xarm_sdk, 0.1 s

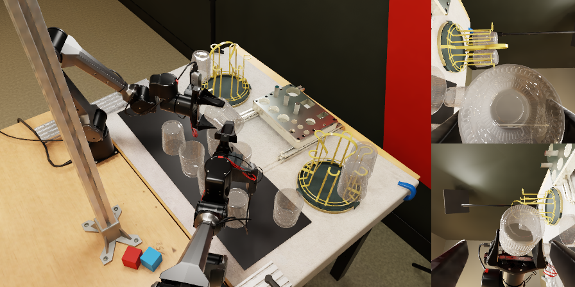R 228 -87 244, 75 67 1, 1 0 -100, 90. L 277 17 222, 55 -83 -4, 4 -2 100, 75. Camera -220 -611 969, 41 54 -74, 79 -61 0
right.set_servo_cartesian([228.2, -86.6, 243.5, -89.6, -0.4, -48.2])
right.set_gripper_position(764)
left.set_servo_cartesian([276.7, 16.6, 222.3, 92.4, 1.2, 33.5])
left.set_gripper_position(641)

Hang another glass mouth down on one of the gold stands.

right.set_servo_cartesian([231.2, -82.4, 244.2, -88.7, -0.2, -49.4])
right.set_gripper_position(765)
left.set_servo_cartesian([277.1, 16.1, 234.1, 90.6, 0.1, 33.5])
left.set_gripper_position(291)
